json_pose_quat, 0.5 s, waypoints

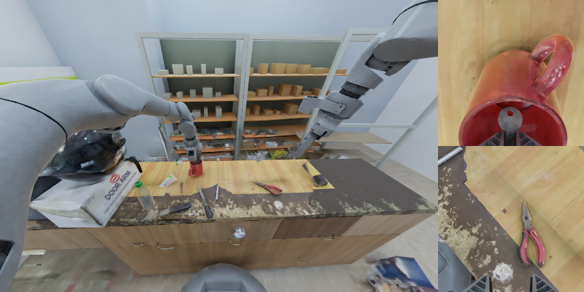R 471 -300 335, 17 20 -97, 76 -64 0, 32. L 703 173 94, 32 0 -95, -8 100 -2, 6. Base. Camera 47 27 636, 84 -1 -54, -1 -100 0
{"right": {"position": [0.471, -0.300, 0.335], "rotation": [0.055, -0.899, -0.418, -0.120], "gripper": 0.032}, "left": {"position": [0.703, 0.173, 0.094], "rotation": [0.163, -0.042, 0.986, -0.005], "gripper": 0.006}, "base": [0.000, 0.000, 0.000]}

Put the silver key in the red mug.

{"right": {"gripper": 0.033}, "left": {"position": [0.702, 0.173, 0.069], "rotation": [0.161, -0.041, 0.986, -0.005], "gripper": 0.002}}
